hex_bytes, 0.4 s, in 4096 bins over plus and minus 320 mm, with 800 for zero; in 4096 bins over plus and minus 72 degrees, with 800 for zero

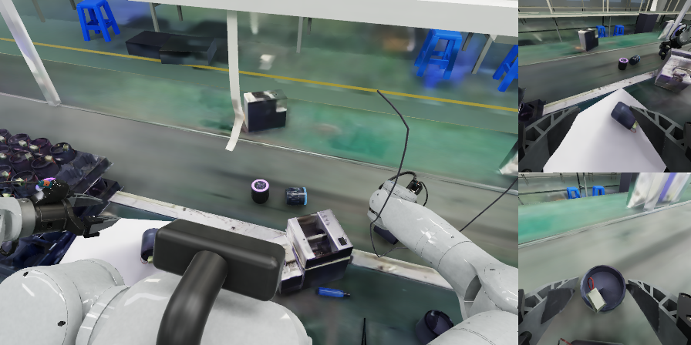R 449 719 611, 56 64 52, 68 0 -73, 78. L -363 567 478, 54 58 61, 76 -2 -65, 79. Camera 774, 0 68 73, 100 0 0

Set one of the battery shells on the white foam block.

7F07FF8268008008000D4800800800800800800000
